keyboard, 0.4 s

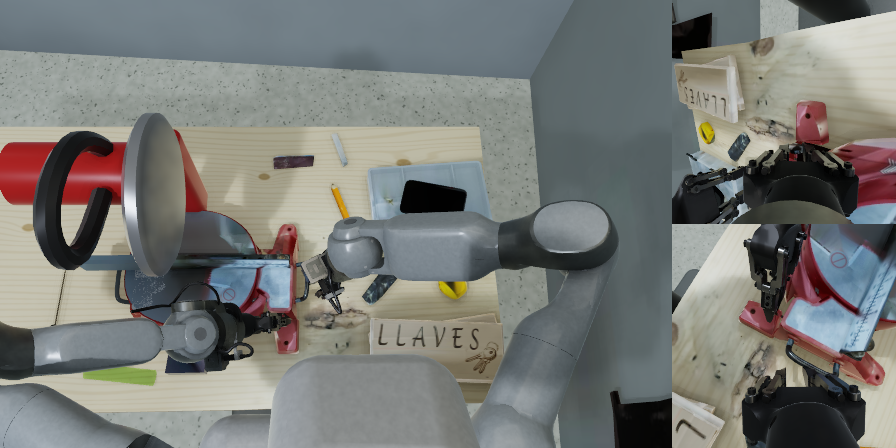R -25 1216 322, -24 97 0, -48 -12 87, 27. L -90 1231 251, 53 82 21, -84 55 -1, 22. Camera 1294, 2 93 36, 100 -2 0

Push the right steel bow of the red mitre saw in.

R> d24 r4 s1 z3 L> d1 j7 x22
